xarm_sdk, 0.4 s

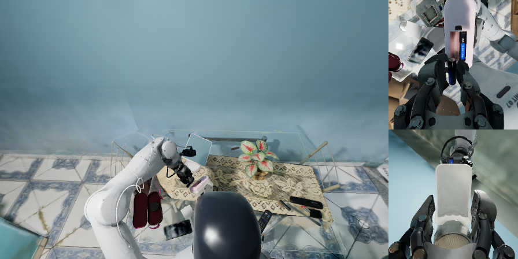R 406 35 328, 11 61 79, -40 -70 59, 58. L 422 88 392, -14 -44 -89, -47 -76 45, 12. Camera -49 47 1281, 68 1 -74, -1 -100 -3
right.set_servo_cartesian([405.8, 35.0, 328.4, 36.9, 9.7, 157.5])
right.set_gripper_position(410)
left.set_servo_cartesian([421.6, 88.0, 392.3, 153.0, -5.9, -28.9])
left.set_gripper_position(86)

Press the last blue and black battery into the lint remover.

right.set_servo_cartesian([405.8, 35.2, 328.5, 37.0, 9.7, 157.5])
right.set_gripper_position(120)
left.set_servo_cartesian([447.2, 66.1, 378.3, 155.9, -11.7, -21.7])
left.set_gripper_position(0)
